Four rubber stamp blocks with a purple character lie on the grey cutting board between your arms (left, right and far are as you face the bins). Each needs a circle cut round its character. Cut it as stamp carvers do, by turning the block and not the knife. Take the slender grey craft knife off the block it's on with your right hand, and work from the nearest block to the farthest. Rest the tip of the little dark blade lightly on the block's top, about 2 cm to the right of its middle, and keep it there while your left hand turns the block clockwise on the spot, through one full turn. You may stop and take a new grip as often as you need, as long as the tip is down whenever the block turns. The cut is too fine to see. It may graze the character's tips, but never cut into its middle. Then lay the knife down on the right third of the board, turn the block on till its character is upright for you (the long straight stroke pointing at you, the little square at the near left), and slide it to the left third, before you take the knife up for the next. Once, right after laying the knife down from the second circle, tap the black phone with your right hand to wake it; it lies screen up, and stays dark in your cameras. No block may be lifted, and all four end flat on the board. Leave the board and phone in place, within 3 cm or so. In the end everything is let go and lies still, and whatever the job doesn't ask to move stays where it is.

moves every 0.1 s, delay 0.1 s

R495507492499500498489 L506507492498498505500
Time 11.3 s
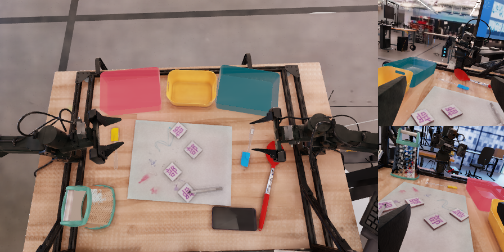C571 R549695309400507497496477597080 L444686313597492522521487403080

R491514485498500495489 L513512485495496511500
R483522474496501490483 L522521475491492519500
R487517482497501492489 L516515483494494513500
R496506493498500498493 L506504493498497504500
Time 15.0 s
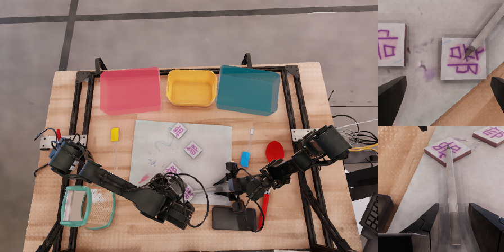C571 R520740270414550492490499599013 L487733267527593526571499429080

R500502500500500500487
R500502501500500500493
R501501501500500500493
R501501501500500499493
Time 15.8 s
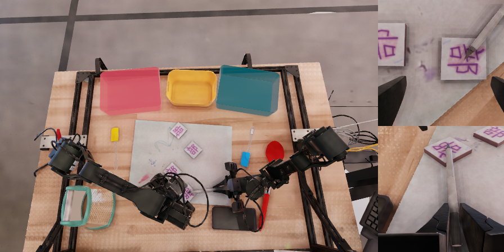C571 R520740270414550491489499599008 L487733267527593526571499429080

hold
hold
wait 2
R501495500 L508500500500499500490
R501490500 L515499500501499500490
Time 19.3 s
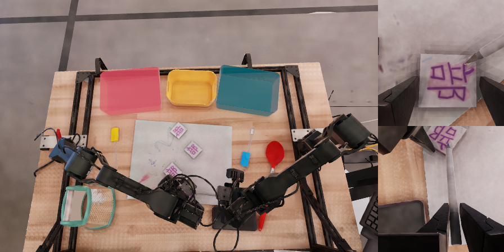C571 R523726263452587508517500599008 L495739267526592528572500430053

R500504500 L500501500500500500492
R500504499 L500500500500500500493
R500503499 L500500500500500500493
hold
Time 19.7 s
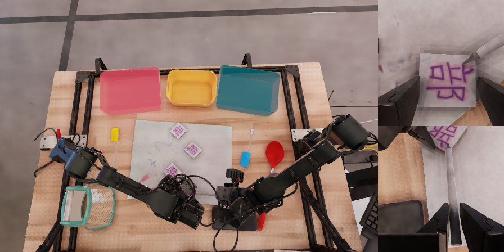C571 R523727263452587508517500599008 L495739267527592528572500430053

hold
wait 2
L500500500500512500490
L500500500501525500490
R501500500 L500500500502542500490
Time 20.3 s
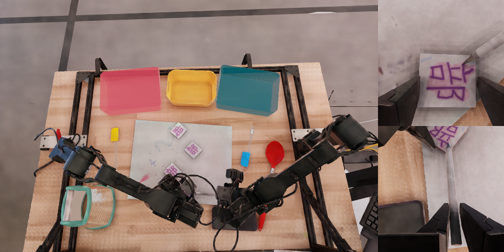C571 R523727263452587508517500599008 L495739268531592523560500420052

R501501500 L500500499502551500490
R501501500500499499493 L500500499501556500490
L500499500501556500490
R500500500 L500499500502557499490
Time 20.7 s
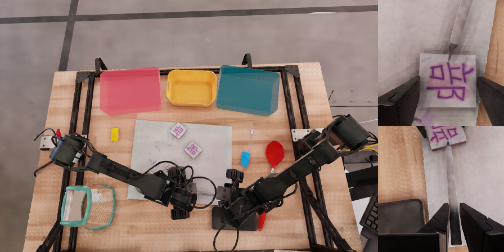C571 R524728263452588508516500599008 L495739268538592497490500400052

L499499499502557499490
L500499499501546499490
L500499499501535500490
L500499499500518500519
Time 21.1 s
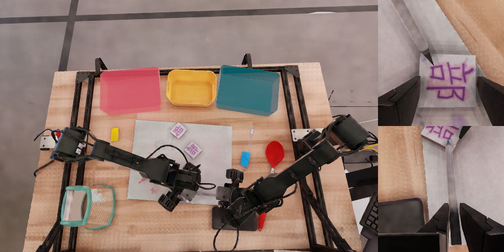C571 R524728263452588508516500599008 L495739267529592474432501427052

L500499500500505500519
L500496500499487500514
L500492501499475500500
L500493501499460500500
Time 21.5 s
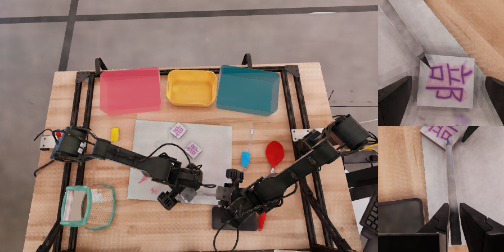C571 R524728263452588508516500599008 L494737267531592476439500420069

L500495502499450500500
R500500500 L499498501498445501500
L500499501498445500500
L500502501499445500500
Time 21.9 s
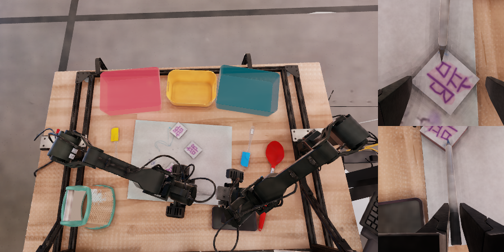C571 R524728263453588508516500599008 L495736267539592502507500400069

R500501499 L500504501499445500500
L500506501499455500500
R500500499500500499493 L501508501499465500500
L501505501500483500492
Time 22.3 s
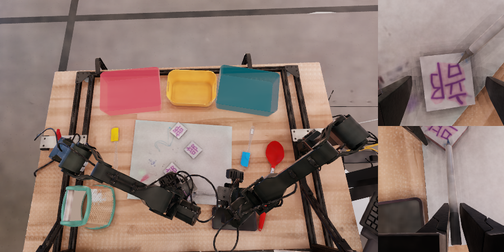C571 R524728263453588508516499599008 L495739267529592525565500424069

L500501501500495500492
L500500500500500500477
L500500500500500500482
L500500500500500500489
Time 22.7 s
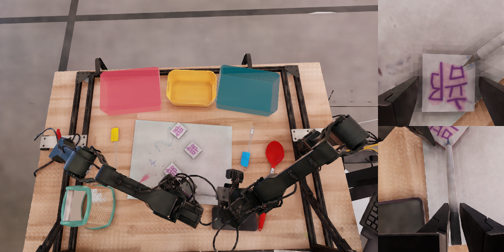C571 R524728263453588508516499599008 L495739267528592527569500428049

hold
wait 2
L499501500500512500506
L500500500501524500500
L500500500502540500500
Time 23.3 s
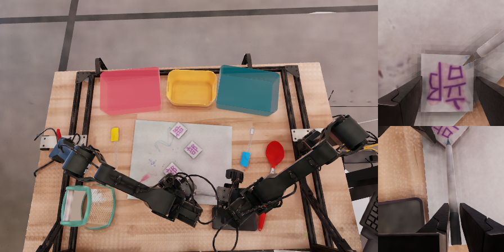C571 R524728263453588508516499599008 L495739267531592522557500418049

R500501500 L500500499502550500500
L500499499501555500500
R501502500500500499493 L500500499501555500500
L500499499501555499500
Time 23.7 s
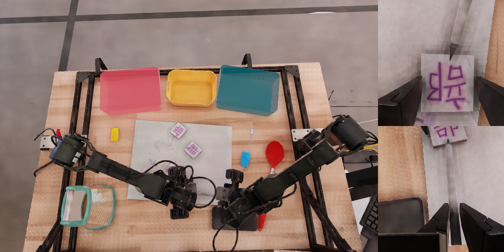C571 R524728263453588508516499599008 L495739268538592496489501401049

L500499499501555499500
L500499499501545499500
L500499499501535500500
L500500499500517500500
